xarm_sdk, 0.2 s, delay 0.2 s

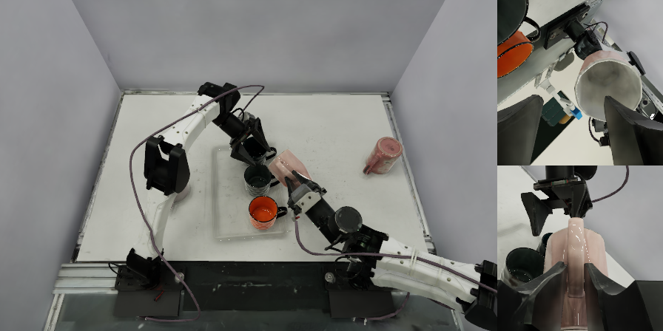R 209 -99 260, 78 61 11, 47 -70 54, 15. L 318 -19 201, -38 -74 -56, 33 -67 67, 60. Camera -175 8 962, 51 1 -86, 0 -100 -1
right.set_servo_cartesian([209.2, -98.7, 259.8, 78.7, -56.9, 137.4])
right.set_gripper_position(152)
left.set_servo_cartesian([318.3, -18.6, 201.0, 129.7, 29.6, -4.6])
left.set_gripper_position(609)

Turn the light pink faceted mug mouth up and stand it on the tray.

right.set_servo_cartesian([209.4, -98.7, 256.5, 80.0, -56.8, 136.2])
right.set_gripper_position(0)
left.set_servo_cartesian([318.2, -18.4, 200.8, 129.7, 29.6, -4.6])
left.set_gripper_position(619)
